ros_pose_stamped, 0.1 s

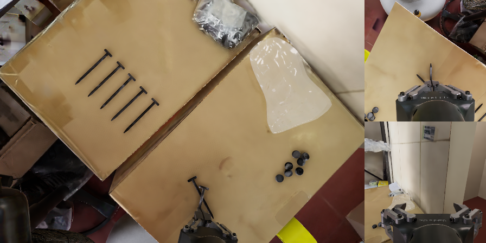R 420 -334 205, 93 27 -25, 27 -96 0, 102. L 394 33 68, 16 -3 -99, 19 98 0, 3. Camera 596 150 729, -5 -12 -99, 1 -99 12
right_pose: {position: {x: 0.4197, y: -0.3342, z: 0.2048}, orientation: {x: -0.784, y: -0.108, z: -0.605, w: 0.086}}
right_gripper: {position: 0.1018}
left_pose: {position: {x: 0.3940, y: 0.0327, z: 0.0683}, orientation: {x: 0.092, y: 0.992, z: -0.010, w: 0.081}}
left_gripper: {position: 0.0032}

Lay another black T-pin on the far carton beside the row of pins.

left_pose: {position: {x: 0.3949, y: 0.0332, z: 0.0922}, orientation: {x: 0.093, y: 0.992, z: -0.010, w: 0.084}}
left_gripper: {position: 0.0000}
